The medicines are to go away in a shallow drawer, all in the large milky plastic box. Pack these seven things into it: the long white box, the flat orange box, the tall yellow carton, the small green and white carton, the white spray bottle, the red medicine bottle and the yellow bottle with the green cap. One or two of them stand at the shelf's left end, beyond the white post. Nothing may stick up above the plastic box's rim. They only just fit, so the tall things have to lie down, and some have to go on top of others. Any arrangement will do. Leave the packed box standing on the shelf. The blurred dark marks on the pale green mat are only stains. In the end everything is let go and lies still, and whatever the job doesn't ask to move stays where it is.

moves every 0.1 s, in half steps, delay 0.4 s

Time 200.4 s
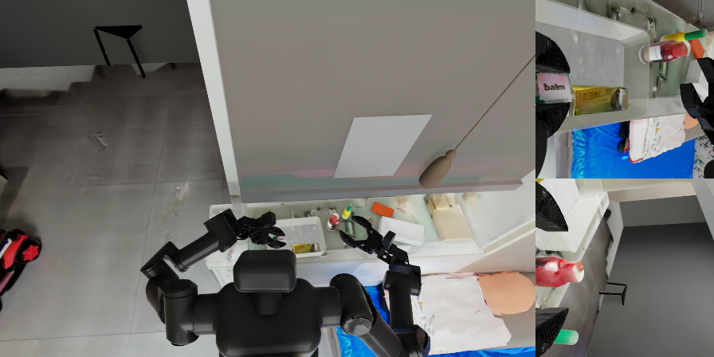C558 R582804382427512567568500574084e603771262 L516809364571570503509496400033e407770316

L504494499
L504496499
hold
hold
hold
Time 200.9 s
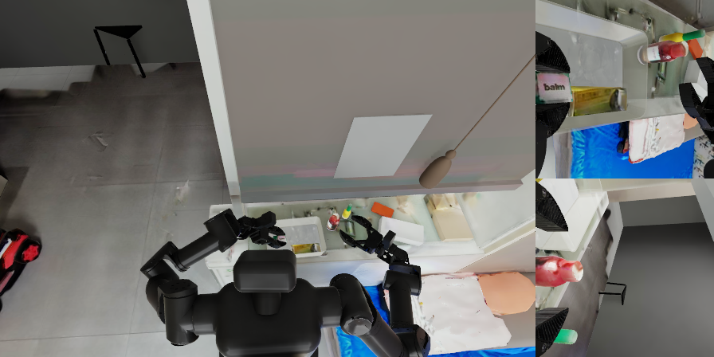C558 R582803382427511567568500574084e603771263 L517808364571570503508497400033e407770316

hold
R485522516500502500493 L504524501500498502490
R471542532500504500493 L507550502
R463552534500504502488 L509570494497500505490
R465548533500502502491 L507576494497500505490
R471538526499500502491 L508560492
R480526519500500502495 L506550492
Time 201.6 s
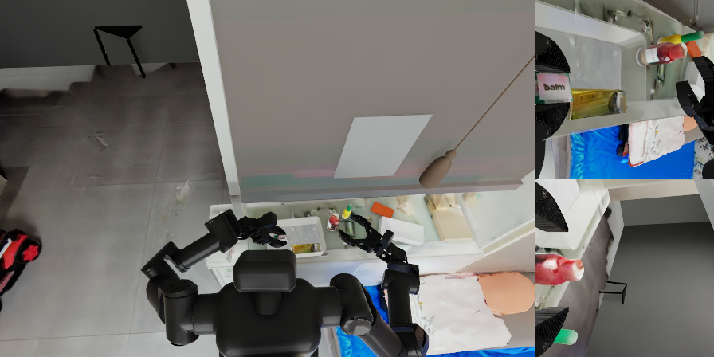C558 R579807385428512568569499573079e601773265 L518812365571570505509498400033e408771316

R488516511500500500461 L509532496
R491512506500500500463 L510526498
R497508503500502500472 L508518500
R498506500498502500488 L508514498
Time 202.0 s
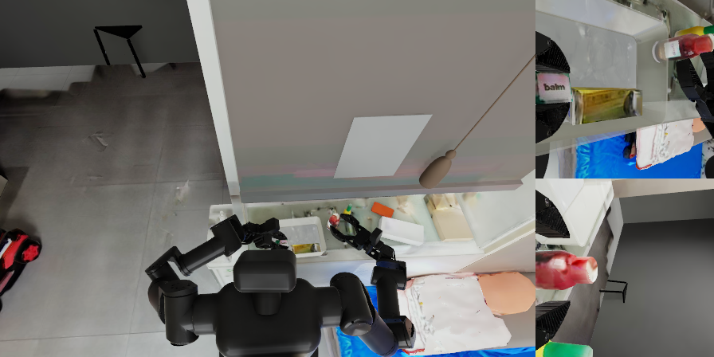C558 R573815391428511569569500572064e597778271 L520824364570571504509497400033e410774314

R500506498498500500488 L504508499
R499506496498500500488 L500504498
R499506496 L498504499
R500506498 L498504499
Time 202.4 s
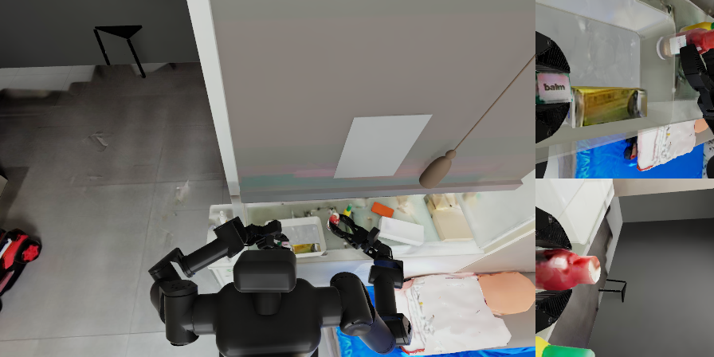C558 R573815392428510569569500572044e596778272 L522827364570571504509497400033e411775314

R499506496 L498504499
R499506496 L498504499
R500506498
R500506498
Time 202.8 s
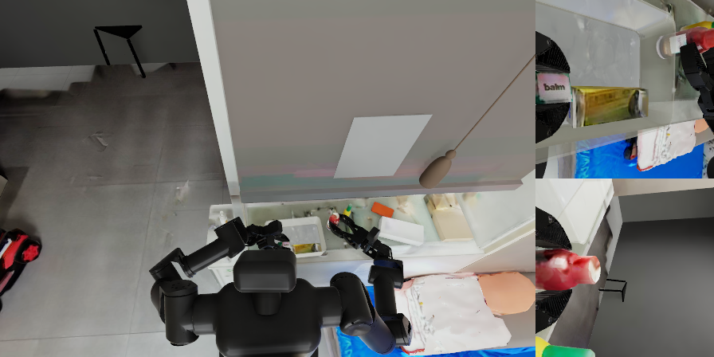C558 R573815392428510569569500572044e596778272 L522827364570571504509497400033e412775314

R500506498
R500504498 L498502500498500500514
R500504498 L498502500498500500506
R500506498
R500506498
R500504498
R500504498
